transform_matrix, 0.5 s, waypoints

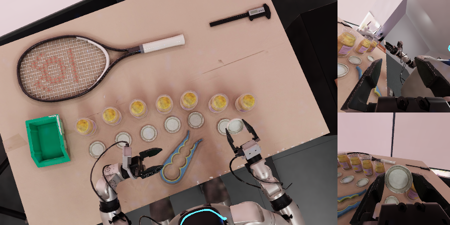R 256 -216 165, 98 17 -6, 18 -98 11, 58. L 238 55 195, 5 -97 24, -71 14 69, 70. Camera 250 20 1392, 10 -3 -99, -32 -95 0
right matrix: 0.044 0.179 0.983 0.256 0.123 -0.977 0.173 -0.216 0.991 0.114 -0.065 0.165; gripper: 0.058
left matrix: 0.706 -0.707 0.046 0.238 0.199 0.136 -0.970 0.055 0.680 0.694 0.237 0.195; gripper: 0.070

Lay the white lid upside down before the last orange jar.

right matrix: 0.598 -0.278 0.752 0.240 -0.181 -0.961 -0.211 -0.302 0.781 -0.010 -0.624 0.059; gripper: 0.044
left matrix: 0.209 -0.895 0.393 0.183 -0.073 -0.415 -0.907 0.149 0.975 0.161 -0.152 0.152; gripper: 0.071
